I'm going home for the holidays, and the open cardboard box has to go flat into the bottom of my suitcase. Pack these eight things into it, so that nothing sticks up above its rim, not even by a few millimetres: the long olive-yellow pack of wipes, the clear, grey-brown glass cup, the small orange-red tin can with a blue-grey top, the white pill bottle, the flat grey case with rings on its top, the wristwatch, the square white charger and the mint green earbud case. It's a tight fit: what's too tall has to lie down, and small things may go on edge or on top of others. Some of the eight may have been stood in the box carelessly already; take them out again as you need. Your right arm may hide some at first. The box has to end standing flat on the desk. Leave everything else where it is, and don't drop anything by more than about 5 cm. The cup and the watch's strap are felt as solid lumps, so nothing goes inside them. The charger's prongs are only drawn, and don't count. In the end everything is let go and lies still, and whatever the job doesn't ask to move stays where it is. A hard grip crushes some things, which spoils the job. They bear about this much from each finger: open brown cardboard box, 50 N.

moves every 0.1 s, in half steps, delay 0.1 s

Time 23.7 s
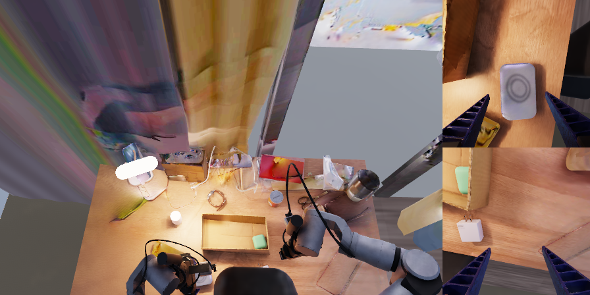C563 R569799295500600499596500527077e620708268 L481819279540591507517500401087e418756221

L501530497
L501528497
L501520497500500500488e490494506
L502512499500500500488e487494510
L500508500498500501460
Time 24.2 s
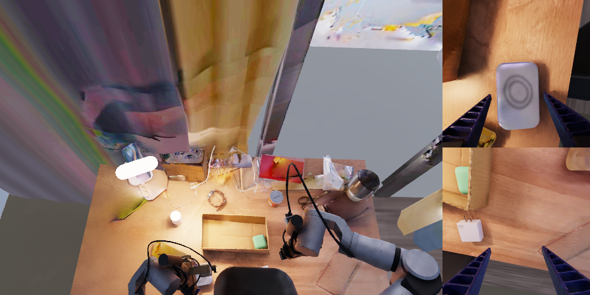C563 R569799295500600499596500527077e620708268 L481825279540591507517500401075e418755221

L500504500500500500460
L499502498500500500460
L499502498500500500460
L499474498500500500460
L499448498500500500460
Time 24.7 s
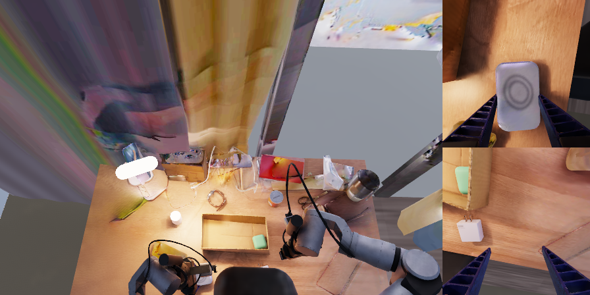C563 R569799295500600499596500527077e620708268 L481824279540591507517500401061e418755222

L506422506497502499490
L509410511495504499490
L523414530489510497490
L535426539482514497490e502494639
L525460534490508499490e497488595
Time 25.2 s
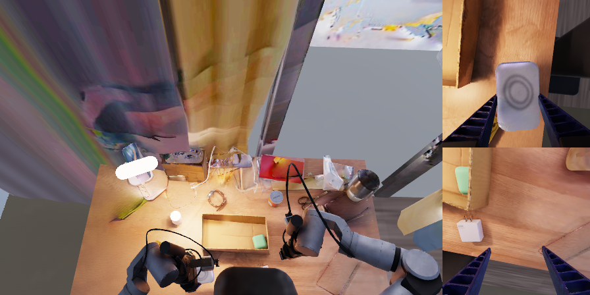C563 R569799295500600499596500527077e620708268 L486803282543590494511488401061e417755234

L502490515
L498502497
hold
hold
L504500500499502498490e499498505
L521500504495506496490e505498523
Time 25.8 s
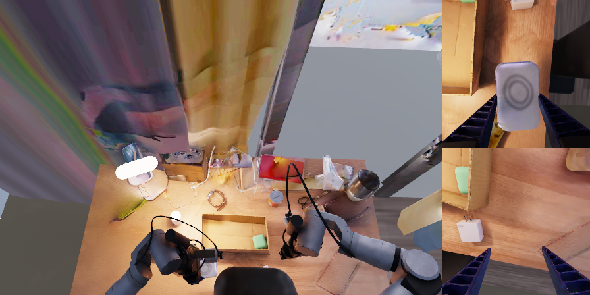C563 R569799295500600499596500527077e620708268 L486802283542591492509488401061e417754247

L541500510493512492490e513496548
L558498514490516492490e520490567
L568496515488518491490e528484586
L571492520484520493490e535474596
L566490528485518498490e540462604
